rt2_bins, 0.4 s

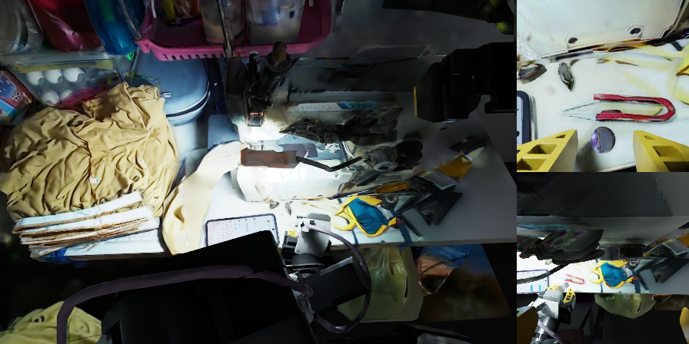R 277 -271 396, 48 0 -88, 1 -100 0, 94. L 235 -130 31, 79 -17 -58, -20 -98 1, 37. Camera 49 -2 649, 49 -5 -87, -6 -100 3

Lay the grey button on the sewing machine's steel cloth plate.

0 128 128 128 128 128 128 0 134 126 117 127 128 129 159
